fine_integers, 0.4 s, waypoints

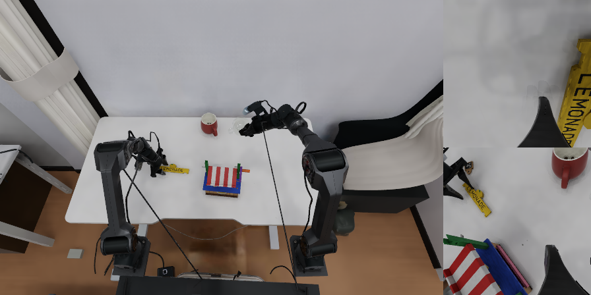R 450 -102 275, 25 60 -76, 70 -65 -29, 31. L 395 279 26, 1 -27 -96, 99 -11 4, 43. Camera -135 -16 1090, 52 1 -85, 1 -100 -1
44987,-10201,27484,-23840,-8984,-6471,3098,39515,27882,2570,21761,19453,-2590,4344

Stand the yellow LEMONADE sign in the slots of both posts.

45037,-10192,27464,-23845,-8999,-6491,3098,40377,27427,1498,21774,19279,-2259,4363
